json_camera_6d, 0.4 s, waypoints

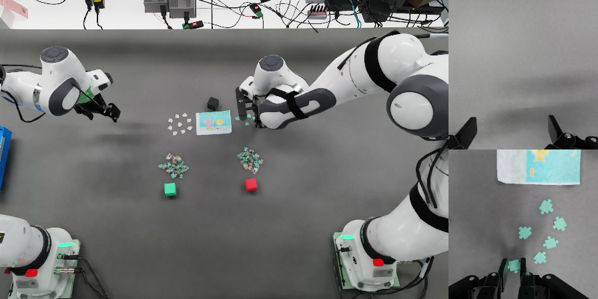R 135 -108 1133, -1 41 91, -11 -91 40, 20. L -455 -113 1066, -2 40 92, 99 11 -3, 89. Camera 1024, 2 -40 -92
{"right": {"position": [0.135, -0.108, 1.133], "rotation": [-0.993, 0.100, -0.054, -0.114, -0.908, 0.402], "gripper": 0.020}, "left": {"position": [-0.455, -0.113, 1.066], "rotation": [0.112, -0.911, 0.397, 0.994, 0.109, -0.031], "gripper": 0.089}}

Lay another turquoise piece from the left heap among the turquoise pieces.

{"right": {"position": [0.126, -0.107, 1.142], "rotation": [-0.992, 0.114, -0.062, -0.129, -0.909, 0.397], "gripper": 0.018}, "left": {"position": [-0.455, -0.113, 1.066], "rotation": [0.113, -0.911, 0.398, 0.993, 0.110, -0.031], "gripper": 0.089}}
